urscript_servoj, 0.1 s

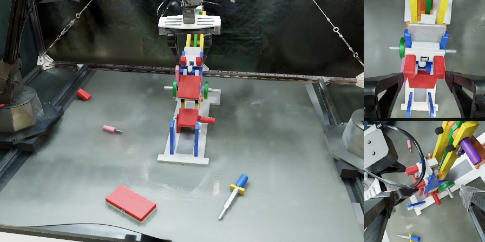R joints -48 -3 -5 40 74 -13, 221 -91 348, -16 71 -69, 73 -38 -57, 66. L joints 7 23 -23 13 87 -88, 104 -1 206, 20 -3 -98, 6 -100 4, 58. Camera -745 -87 587, 82 11 -56, 13 -99 0
servoj([-0.8439, -0.0513, -0.0813, 0.7057, 1.2967, -0.2209]) # right
rq_move(2) # right
servoj([0.1256, 0.3948, -0.4048, 0.2307, 1.5194, -1.5294]) # left
rq_move(35) # left

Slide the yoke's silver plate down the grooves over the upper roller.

servoj([0.1239, 0.3979, -0.4060, 0.2308, 1.5182, -1.5313]) # left
rq_move(0) # left
